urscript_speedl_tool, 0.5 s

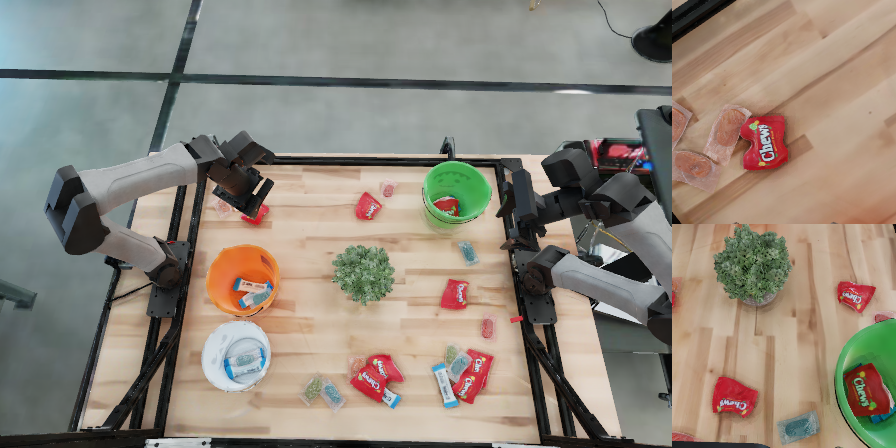R 361 838 363, -67 74 3, 4 -1 100, 74. L -238 923 459, 17 97 19, 82 -3 -57, 68. Camera 1045, -1 91 41, 100 1 0

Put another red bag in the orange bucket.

speedl(in_tool([0.000, 0.000, 0.000, 0.00, 0.00, 0.00]), a=5) # right
rq_move(1) # right
speedl(in_tool([0.021, -0.004, 0.047, 0.02, 0.05, -0.10]), a=5) # left
rq_move(22) # left
